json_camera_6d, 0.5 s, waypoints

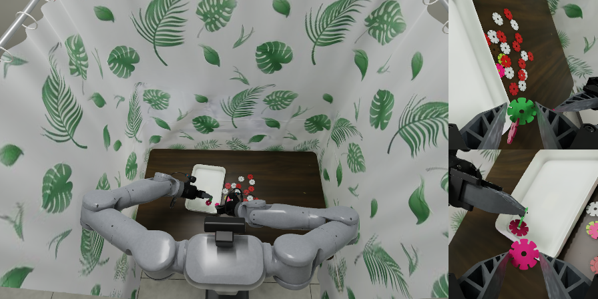R -24 268 1223, -61 6 79, 78 -7 62, 31. L -74 237 1266, 82 31 48, 52 -5 -86, 31. Camera 1320, -1 -52 -85
{"right": {"position": [-0.024, 0.268, 1.223], "rotation": [-0.095, -0.996, 0.005, 0.785, -0.072, 0.616], "gripper": 0.031}, "left": {"position": [-0.074, 0.237, 1.266], "rotation": [0.240, -0.949, 0.204, 0.516, -0.053, -0.855], "gripper": 0.031}}

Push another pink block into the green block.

{"right": {"position": [-0.048, 0.269, 1.235], "rotation": [-0.079, -0.997, -0.007, 0.779, -0.066, 0.623], "gripper": 0.024}, "left": {"position": [-0.074, 0.237, 1.266], "rotation": [0.240, -0.949, 0.204, 0.516, -0.054, -0.855], "gripper": 0.024}}
